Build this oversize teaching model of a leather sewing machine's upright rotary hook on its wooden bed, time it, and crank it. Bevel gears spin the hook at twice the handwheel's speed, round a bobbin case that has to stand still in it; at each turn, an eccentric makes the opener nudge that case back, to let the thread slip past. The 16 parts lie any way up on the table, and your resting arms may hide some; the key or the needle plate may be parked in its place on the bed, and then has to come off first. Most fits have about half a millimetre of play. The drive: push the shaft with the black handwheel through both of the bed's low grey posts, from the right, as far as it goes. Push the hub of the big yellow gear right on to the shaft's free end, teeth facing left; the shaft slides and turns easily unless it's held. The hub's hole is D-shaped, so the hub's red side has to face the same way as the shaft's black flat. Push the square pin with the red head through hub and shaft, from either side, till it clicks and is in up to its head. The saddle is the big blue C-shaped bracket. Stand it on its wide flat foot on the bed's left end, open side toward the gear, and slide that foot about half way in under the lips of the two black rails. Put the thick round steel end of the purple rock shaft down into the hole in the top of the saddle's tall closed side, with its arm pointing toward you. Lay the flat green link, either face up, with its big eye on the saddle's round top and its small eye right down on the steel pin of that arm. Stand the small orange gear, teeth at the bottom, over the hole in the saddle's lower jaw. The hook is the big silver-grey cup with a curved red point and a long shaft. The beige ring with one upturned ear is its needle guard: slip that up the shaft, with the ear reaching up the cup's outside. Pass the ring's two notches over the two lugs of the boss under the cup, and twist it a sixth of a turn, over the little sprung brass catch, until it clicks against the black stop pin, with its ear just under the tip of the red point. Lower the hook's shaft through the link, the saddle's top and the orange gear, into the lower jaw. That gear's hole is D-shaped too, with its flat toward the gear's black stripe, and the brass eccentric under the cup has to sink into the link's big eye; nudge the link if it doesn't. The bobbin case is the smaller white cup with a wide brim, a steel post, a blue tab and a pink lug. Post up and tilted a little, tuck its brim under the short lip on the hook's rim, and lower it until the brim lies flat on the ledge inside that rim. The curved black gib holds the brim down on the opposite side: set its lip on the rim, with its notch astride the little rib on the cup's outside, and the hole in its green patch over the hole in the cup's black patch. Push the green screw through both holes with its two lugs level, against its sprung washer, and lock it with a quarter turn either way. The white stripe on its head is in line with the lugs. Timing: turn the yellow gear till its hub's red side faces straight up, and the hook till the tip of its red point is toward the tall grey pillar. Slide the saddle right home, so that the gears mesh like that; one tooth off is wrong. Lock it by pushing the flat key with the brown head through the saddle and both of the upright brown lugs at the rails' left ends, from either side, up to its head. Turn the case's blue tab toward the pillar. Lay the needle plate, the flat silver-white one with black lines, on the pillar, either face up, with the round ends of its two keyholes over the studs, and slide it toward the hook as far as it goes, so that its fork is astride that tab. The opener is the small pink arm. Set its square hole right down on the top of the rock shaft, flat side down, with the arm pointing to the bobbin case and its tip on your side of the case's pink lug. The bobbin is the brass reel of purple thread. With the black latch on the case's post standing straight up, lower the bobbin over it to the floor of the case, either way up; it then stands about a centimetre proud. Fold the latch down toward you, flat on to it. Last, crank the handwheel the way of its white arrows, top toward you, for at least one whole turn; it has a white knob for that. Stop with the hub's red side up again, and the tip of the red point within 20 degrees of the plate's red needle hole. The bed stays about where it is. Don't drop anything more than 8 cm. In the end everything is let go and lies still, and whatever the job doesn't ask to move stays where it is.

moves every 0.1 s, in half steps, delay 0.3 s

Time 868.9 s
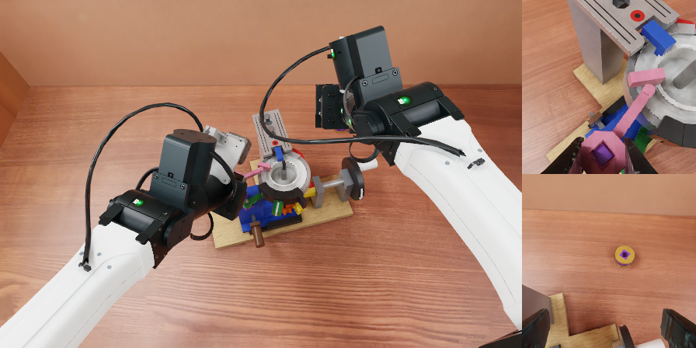C560 R531620357501569572600500499070 L483639330534572561588498453024

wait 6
R511522519498492498500 L498496496
R520542537496482498500 L495490492
R525558544492476497500 L495486488
R521588547488470495500 L491476481
R513598547488464495500 L486462475
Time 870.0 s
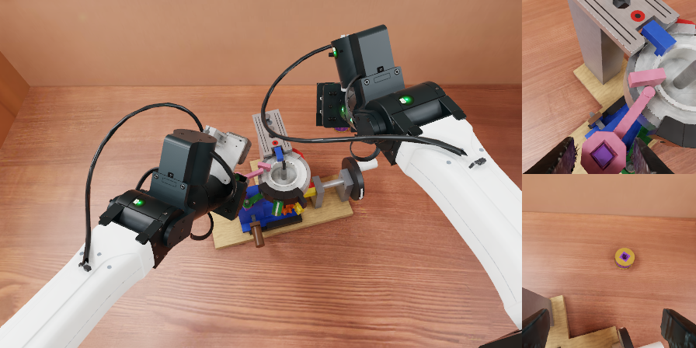C560 R533618359499567574600501500070 L483639330534572561588498453035

R511596539488464495500 L486452475
R510600535488464495500 L476440478506498498500
R508604536490462497500 L467432480504498500500
R508602532492464499500 L463422488506496500500
R508608526490466499500 L460402495510496499500
